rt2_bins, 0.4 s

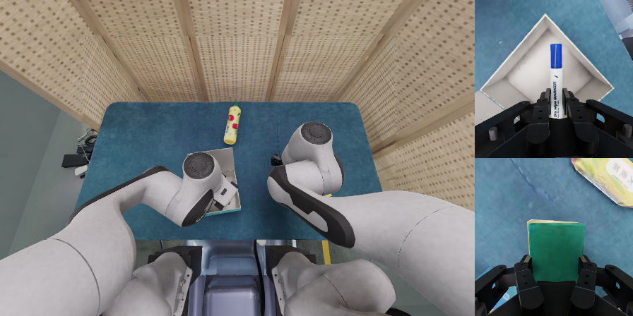R 363 -206 150, 0 -1 -100, -58 -81 1, 53. L 291 65 134, 0 0 -100, -81 58 0, 15. Camera 153 -21 862, 36 0 -93, 0 -100 0

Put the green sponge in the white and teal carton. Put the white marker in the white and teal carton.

0 128 128 128 128 128 128 215 128 127 128 128 128 128 255
